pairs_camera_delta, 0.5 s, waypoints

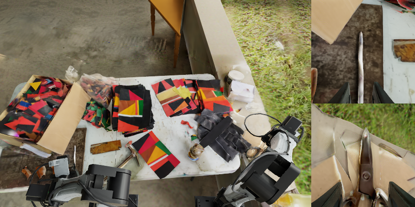R 549 192 932, 40 30 87, 53 69 -48, 49. L -378 278 888, -16 -32 93, 98 -18 10, 25. Camera 970, 0 -56 -83

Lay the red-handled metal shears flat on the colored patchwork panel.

R: position x=+15 y=+15 z=+24 rotation rx=+1.0 ry=+0.5 rz=+0.5 grip=+1 | L: position x=+0 y=+0 z=+0 rotation rx=-0.1 ry=+0.0 rz=+0.0 grip=-1
